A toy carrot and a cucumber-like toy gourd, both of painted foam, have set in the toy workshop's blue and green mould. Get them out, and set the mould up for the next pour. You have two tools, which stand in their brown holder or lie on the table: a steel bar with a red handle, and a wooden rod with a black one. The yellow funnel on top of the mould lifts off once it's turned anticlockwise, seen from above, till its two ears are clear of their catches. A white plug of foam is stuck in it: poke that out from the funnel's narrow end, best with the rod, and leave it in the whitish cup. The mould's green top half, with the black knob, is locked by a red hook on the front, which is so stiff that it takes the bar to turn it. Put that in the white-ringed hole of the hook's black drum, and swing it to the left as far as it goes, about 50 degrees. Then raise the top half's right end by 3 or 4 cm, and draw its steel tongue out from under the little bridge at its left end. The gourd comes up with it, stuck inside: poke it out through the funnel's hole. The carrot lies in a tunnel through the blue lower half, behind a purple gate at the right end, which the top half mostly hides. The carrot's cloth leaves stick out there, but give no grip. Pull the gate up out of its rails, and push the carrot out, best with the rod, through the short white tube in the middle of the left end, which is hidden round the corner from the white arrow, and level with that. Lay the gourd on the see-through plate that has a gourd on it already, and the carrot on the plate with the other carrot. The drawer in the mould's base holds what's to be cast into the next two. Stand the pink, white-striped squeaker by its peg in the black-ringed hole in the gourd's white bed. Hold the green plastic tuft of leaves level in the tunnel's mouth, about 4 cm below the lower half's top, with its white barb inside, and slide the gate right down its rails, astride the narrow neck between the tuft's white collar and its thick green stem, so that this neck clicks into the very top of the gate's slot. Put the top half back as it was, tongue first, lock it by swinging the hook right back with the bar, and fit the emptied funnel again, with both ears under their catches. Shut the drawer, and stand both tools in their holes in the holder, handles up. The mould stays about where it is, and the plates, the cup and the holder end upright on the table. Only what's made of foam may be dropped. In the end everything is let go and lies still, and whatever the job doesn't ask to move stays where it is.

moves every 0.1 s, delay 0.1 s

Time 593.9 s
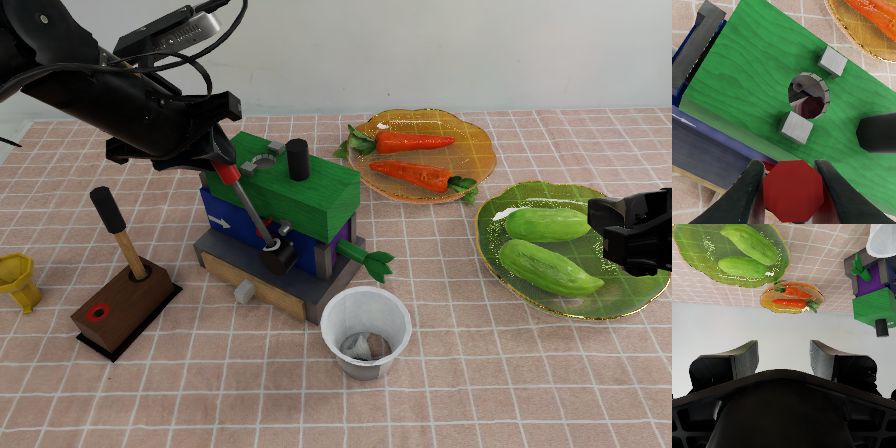C545 R555567318486552584401499484051 L467583354538581545592460494019

L501509499
L503508497500500501490
L505508496
L505506496502500501490
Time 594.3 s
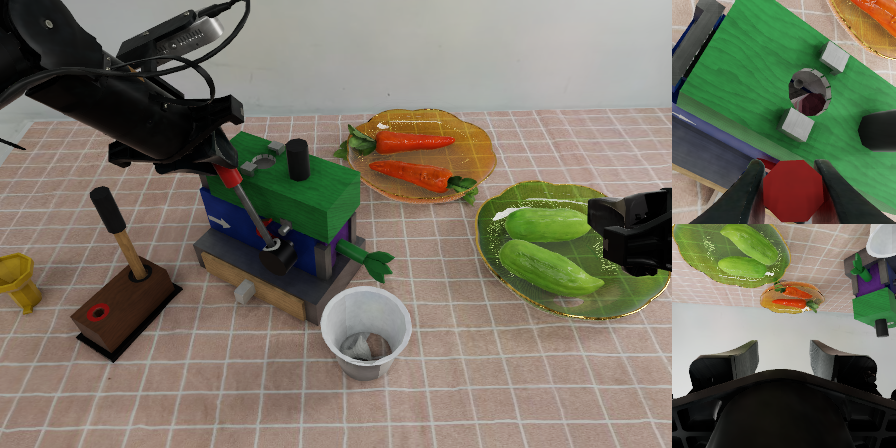C545 R555567318486552584401499484051 L468584354538581544592461494019

L503502497
L501500497
L499497498
L499497498
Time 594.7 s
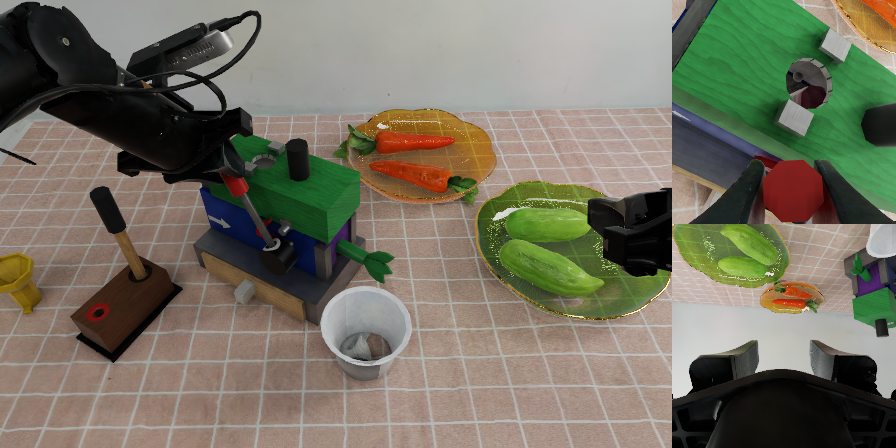C545 R555567318486552584401499484051 L469586353537581545592461494019

L499497498
L499497498
L499497499
L499497499
L500498499
L500498499
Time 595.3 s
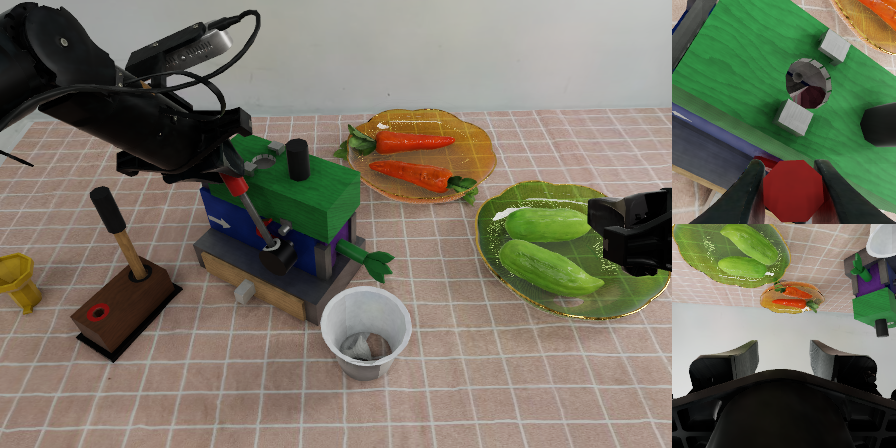C545 R555568318486552584401499484051 L469586353537581545592461494019

L499498499
L499498499
L500498499
L500498499
L500498499
L500498499
L499498499
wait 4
L503506498
L505513497
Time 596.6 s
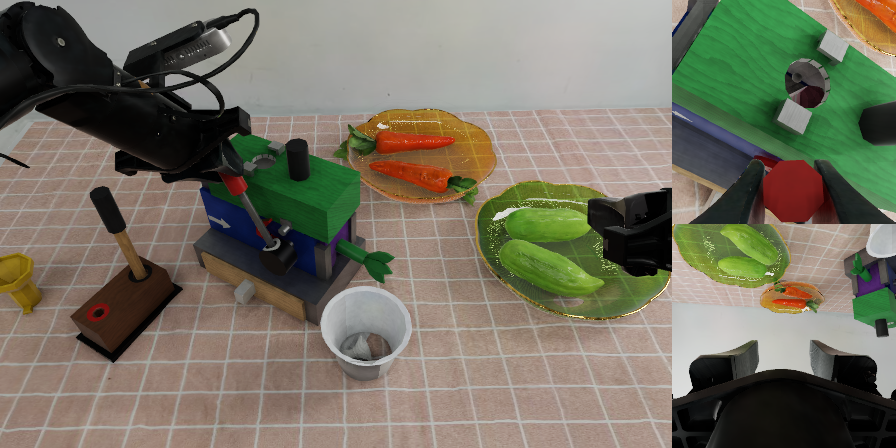C545 R555568318486552584401499484051 L469585353537581546592462494019

L509509495504504503490
L512502494508509507490
L513495494511512510490
L514494493512513512490
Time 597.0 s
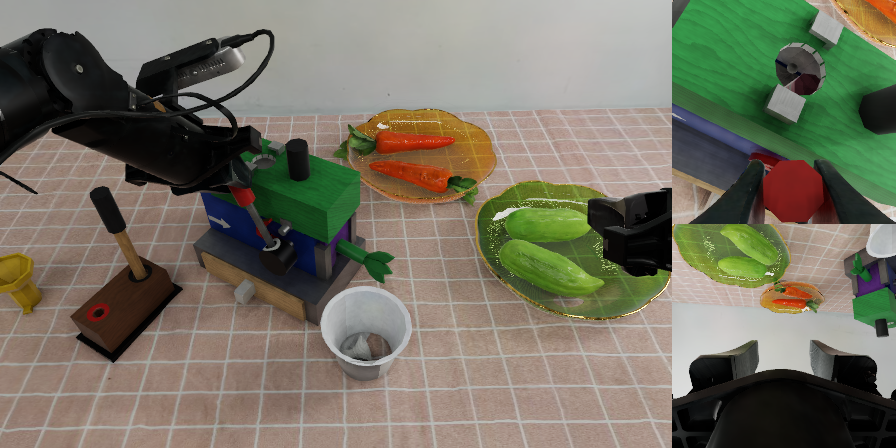C545 R555568318486552584401499484051 L471588352536580548593465489019

L516494491512515514490
L519493489513518515490
L520494488513520516490
L520495488512521517490
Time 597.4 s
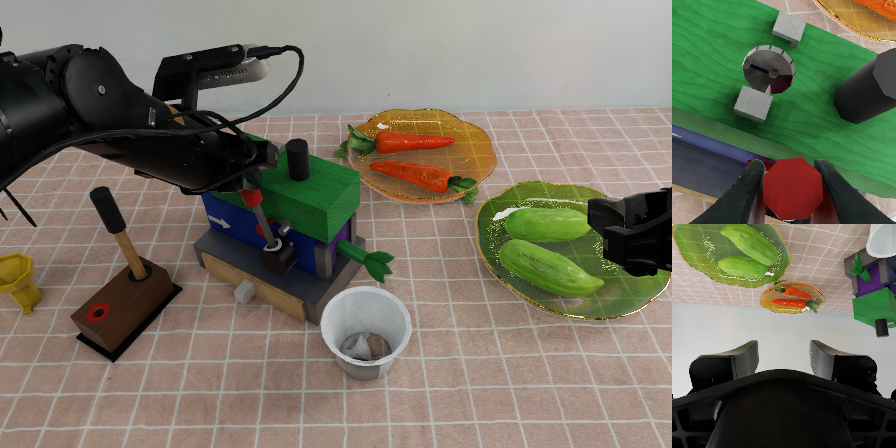C545 R555568318486552584401499484051 L474587350532578554594477477019

L520496487512521518490
L521497487511520519490
L521498486510520519490
L520500486510520519490
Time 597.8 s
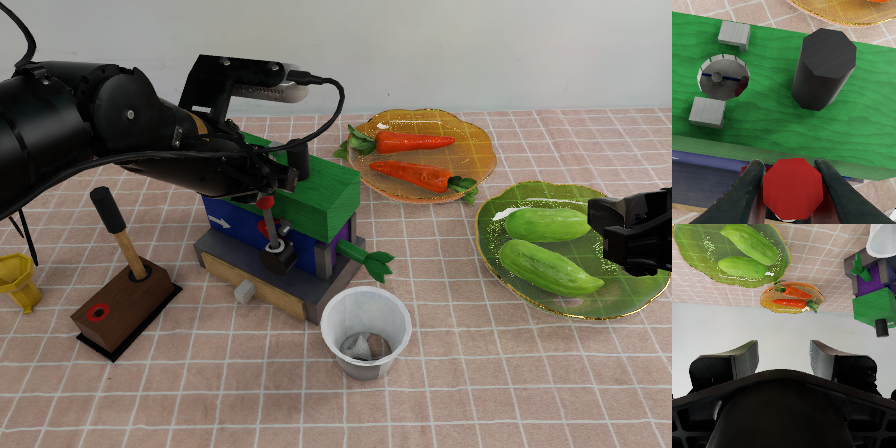C545 R555568318486552584401499484051 L479586348529577557592494461019

L519501486509520519490
L520501486508521520490
L520503486508521521490
L520504486507521522490
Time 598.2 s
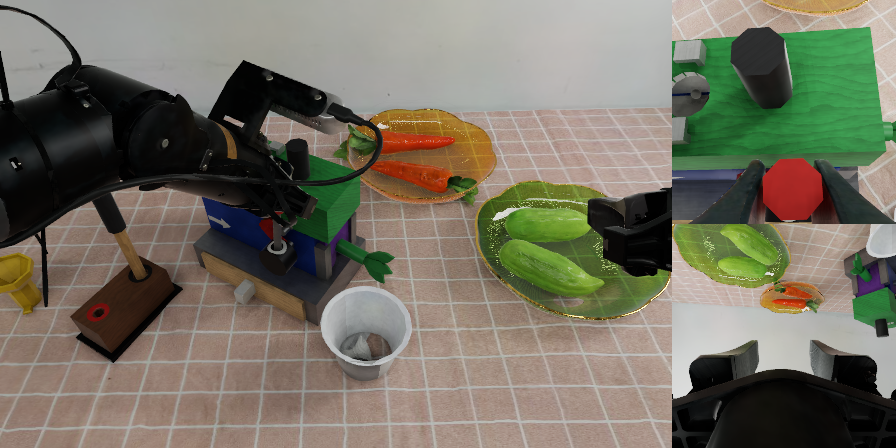C545 R555568318486552584401499484051 L483585346526576559584512448019

L519505486506520522490
L519506486505520522490
L519507487505520523490
L519508487504519523490
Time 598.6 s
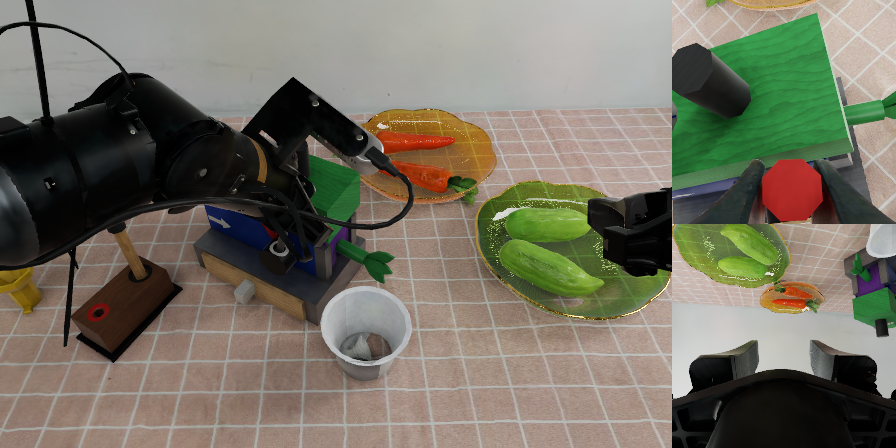C545 R555568318486552584401499484051 L488586343521577560572530437019

L519509487504519524490
L518510487503518523490
L515509489502516520490
L511507491501512514490
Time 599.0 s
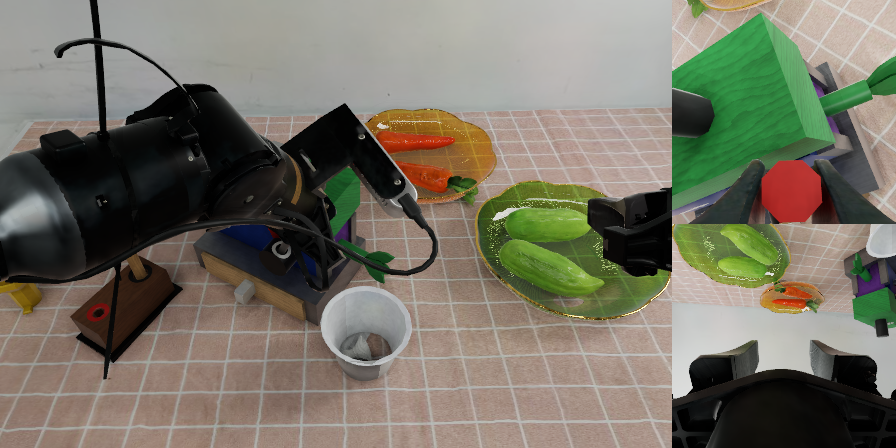C545 R555568318486552584401499484051 L492588341514578561555545430019

L509505493500509510490
L508504494500508508490
L509504494500508507490
L506502495498509503490
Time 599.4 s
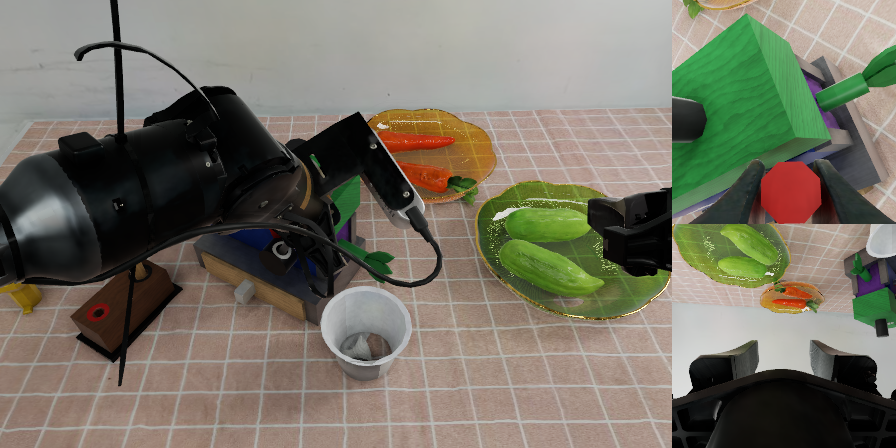C545 R555568318486552584401499484051 L492588340512579561552547429019

L503500497496509500490
L501499499496508498490
L499498500496505495490
L499497501495502493490
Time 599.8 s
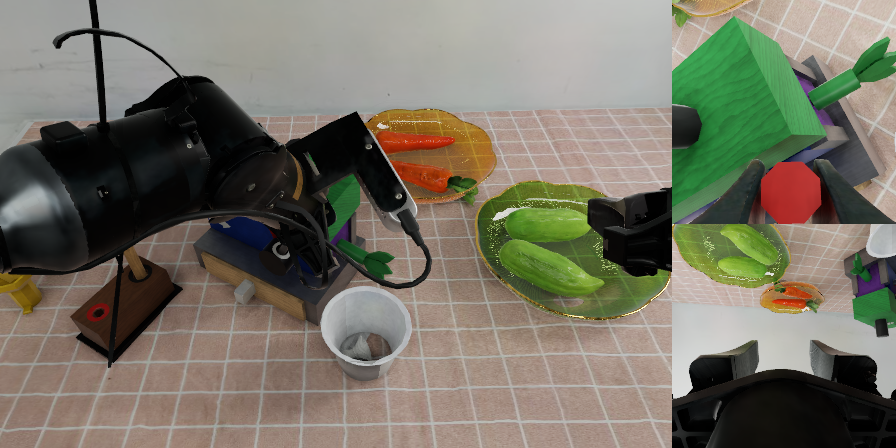C545 R555568318486552584401499484051 L492588340517580557546545424019

L500497501496500494490
L501498500498500496490
L502499500
L502499500
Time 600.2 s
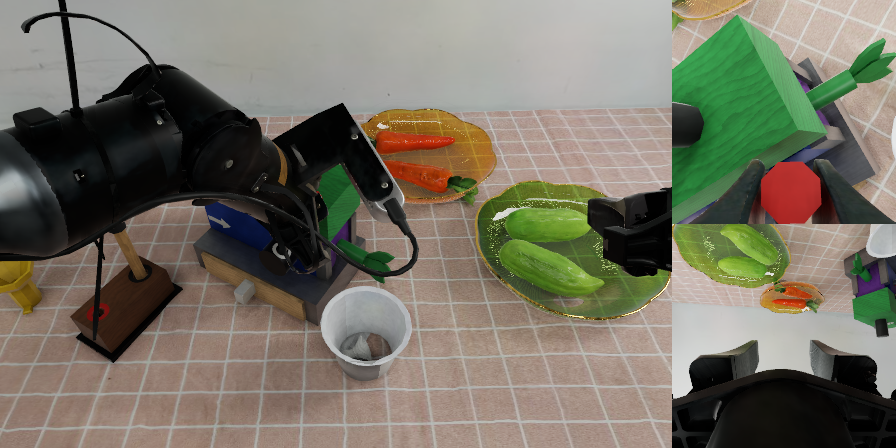C545 R555568318486552584401499484051 L491588340521581555547541422019

L502499500
L502499500
L502500500
L502499500
L502499500
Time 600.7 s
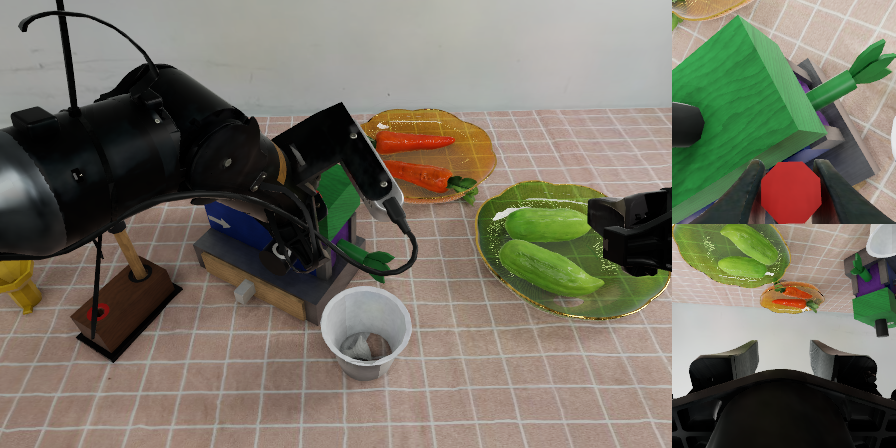C545 R555568318486552584401499484051 L491588340521581555547541422019

L502500500
L502500500
L502499500
L502499500
L505491498
L508483496
L510476494498499498490
L511474493
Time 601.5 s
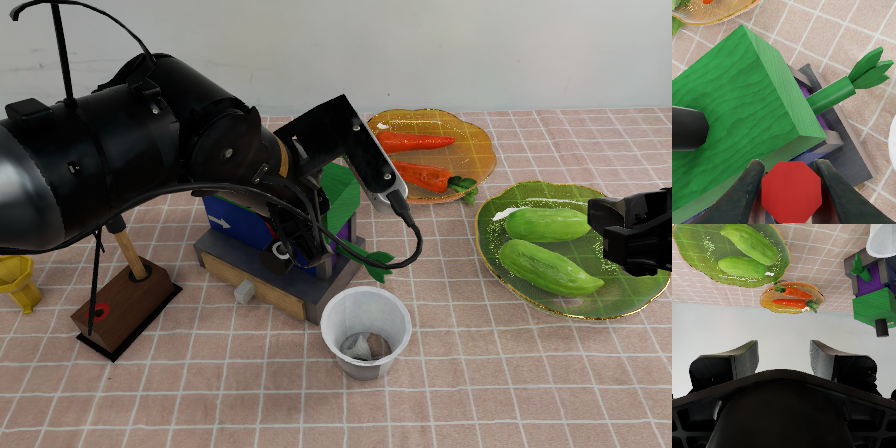C545 R555568318486552584401499484051 L492585340522581555548540422019

L507470492498498498490
L504467492498497498490
L485476495497492497490
L469485498497488496490
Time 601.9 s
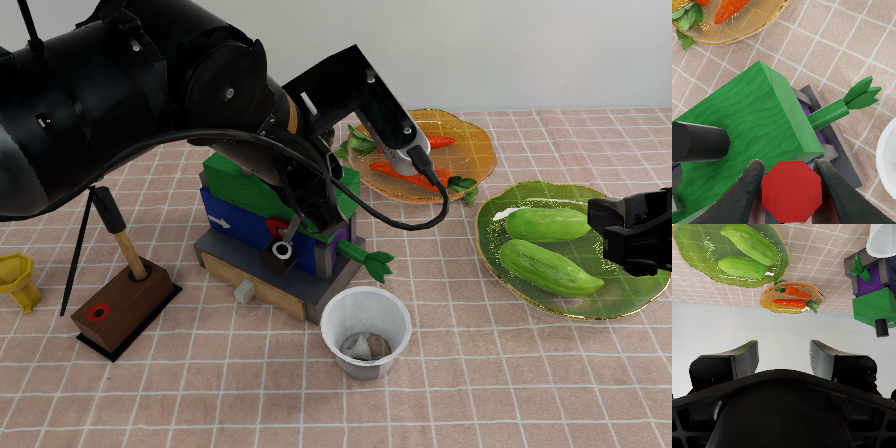C545 R555568318486552584401499484051 L495575338523580555550538423019

L461492501497485495490
L455496502496483495490
L453498500496483494490
L457499499496484495490
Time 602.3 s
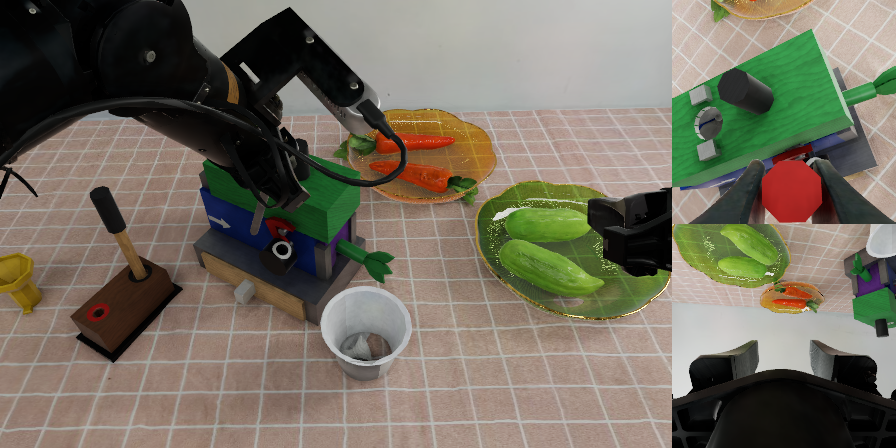C545 R555568318486552584401499484051 L483570339520579557564534431019

L457499497497484494490
L456499496497483494490
L460500495497485494490
L460501496497484494490
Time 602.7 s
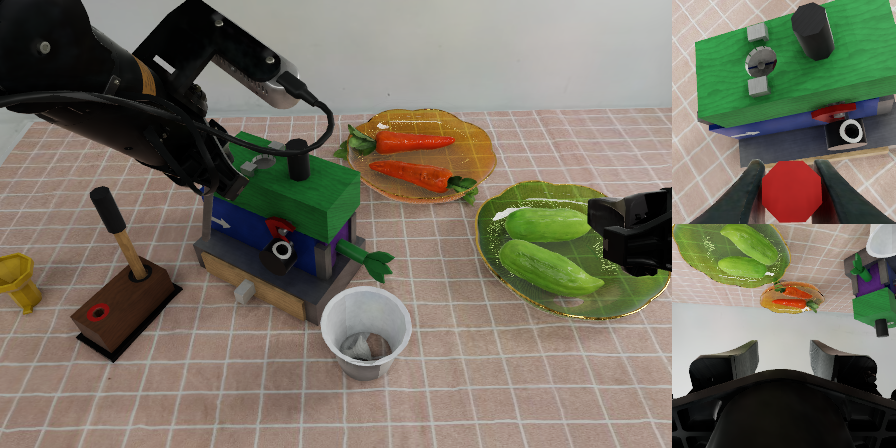C545 R555568318486552584401499484051 L469569338515579559577528443019

L458504496497482493490
L465505497498485494490
L465509498499484493490
L463511500500483492490
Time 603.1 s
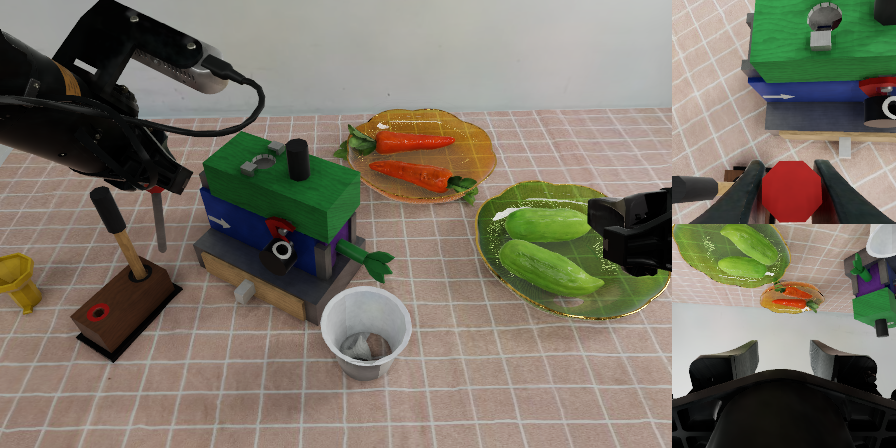C545 R555568318486552584401499484051 L457569337510579560588521457019

L469509501500485494490
L468510501500485494490
L465513501501483493490
L470511501501485494490
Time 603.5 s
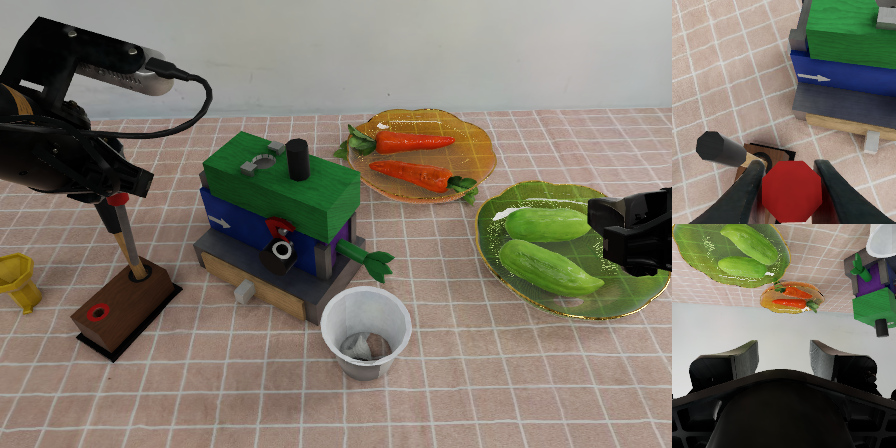C545 R555568318486552584401499484051 L446573336505579561595515473019

L469513500501484493490
L466514499501483492490
L471511499501486494490
L473512498501487494490
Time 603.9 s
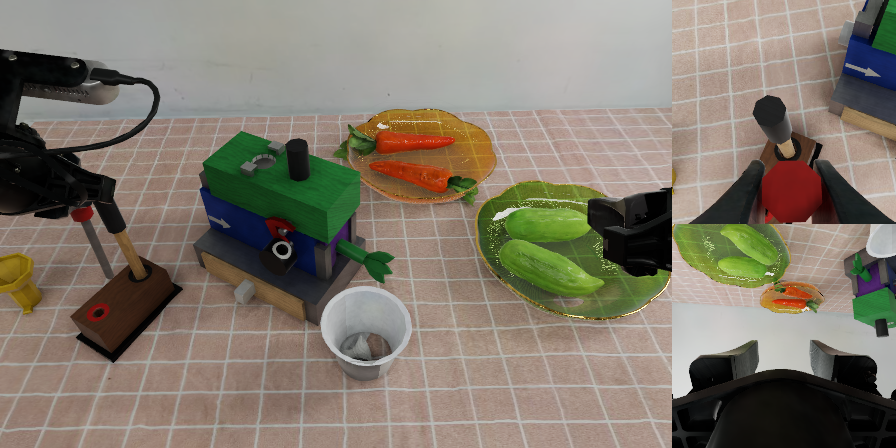C545 R555568318486552584401499484051 L435577335500578562599508491019

L475513497502487494490
L475514497502487495490
L482510498501490496490
L489510499501494497490
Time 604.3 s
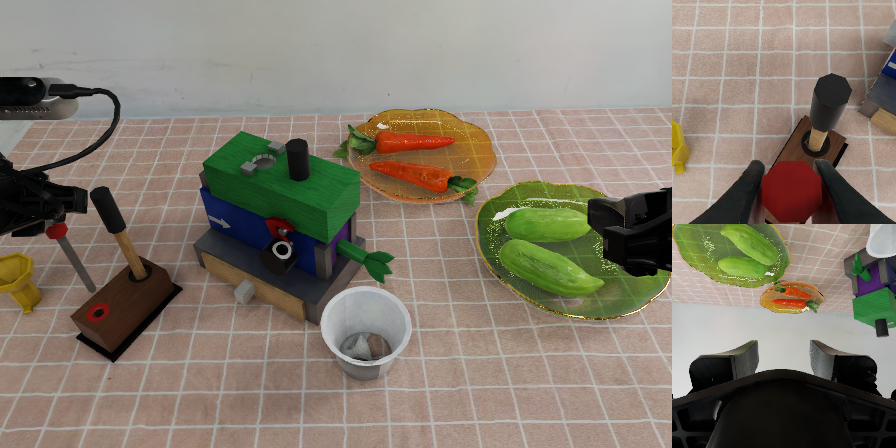C545 R555568318486552584401499484051 L427582334496577563600502504019

L493511500501496498490
L495512500
L496509500
L497507501
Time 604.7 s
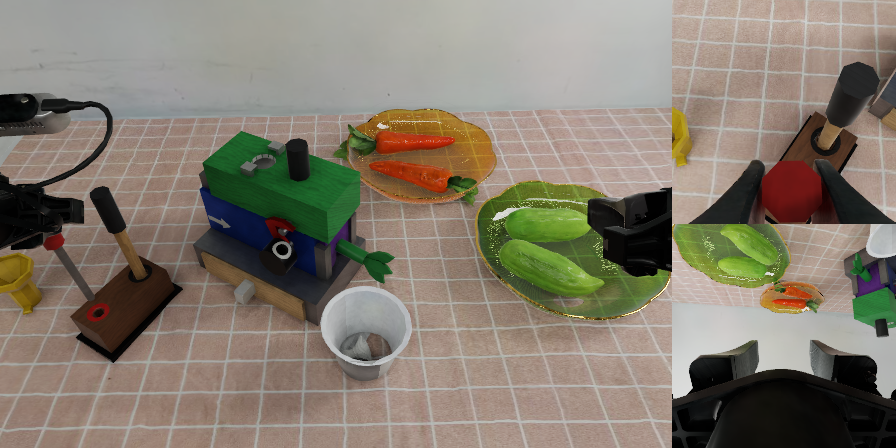C545 R555568318486552584401499484051 L426585334495577563600501508019

L497508501
L498509501
L498510501
L498510501
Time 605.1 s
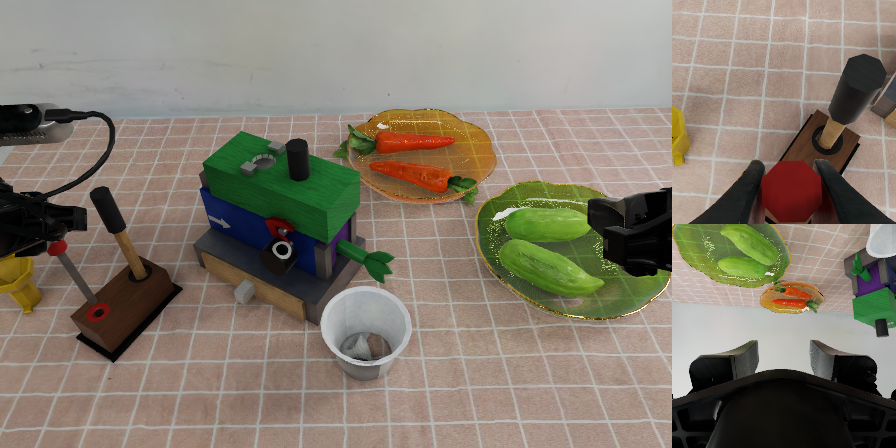C545 R555568318486552584401499484051 L425587333495577564600501508019

L498507501
L498505501
L498504501
L498504501
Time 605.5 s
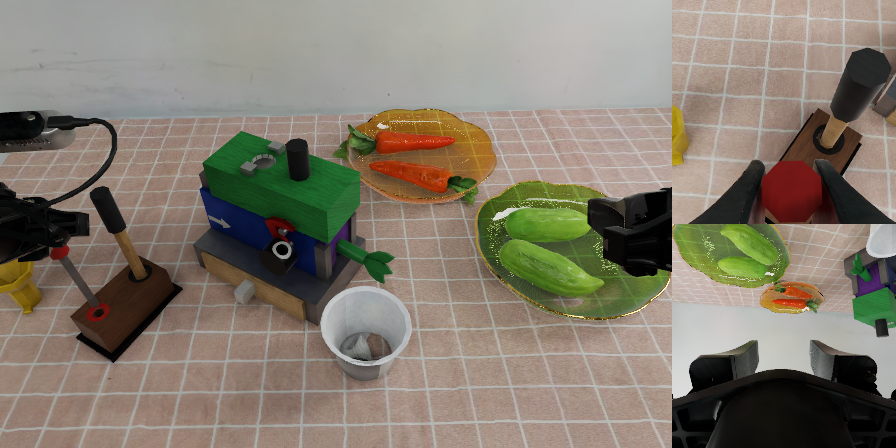C545 R555568318486552584401499484051 L425588334494576564600501508019

L498504501
L498504501
L498504501
L498504500
L499503500
L499502500
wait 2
L500504501498500500490
L500508501
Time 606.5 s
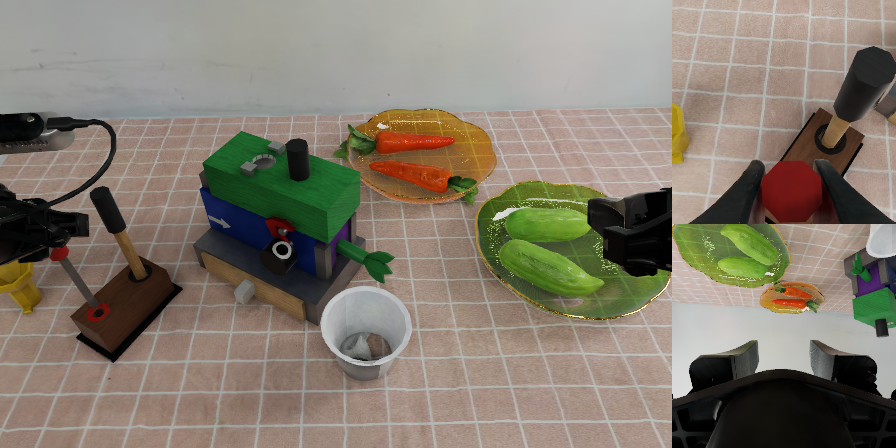C545 R555568318486552584401499484051 L425589334494577564600500509019

L500509501497500500490
L500510501497500500490
L500510501496500500490
L500510501496500500490
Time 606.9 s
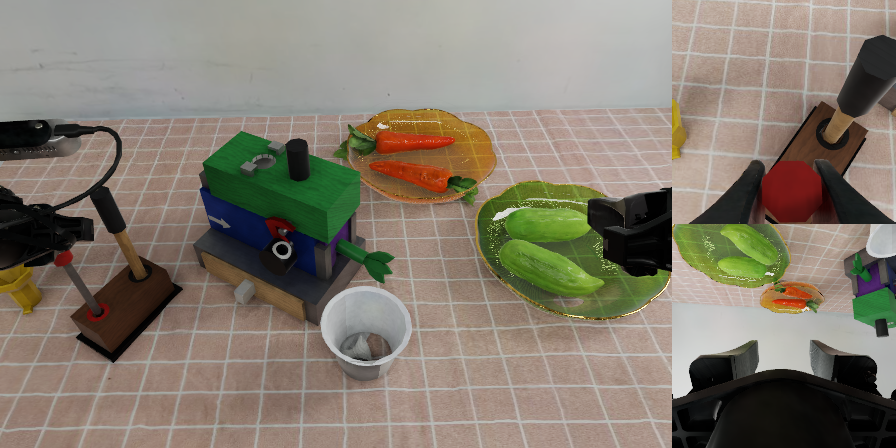C545 R555568318486552584401499484051 L425592334494579562600500509019

L501510501497500500490
L501511500496500500490
L501513499498500500490
L500515498500500500490
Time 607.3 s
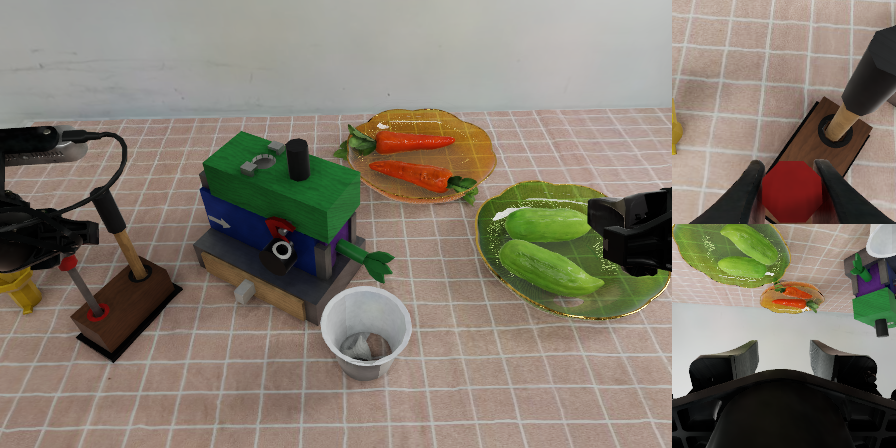C545 R555568318486552584401499484051 L425595335494580560600500509019

L501515498502500500490
L501513498
L502511499502500500490
L502509499
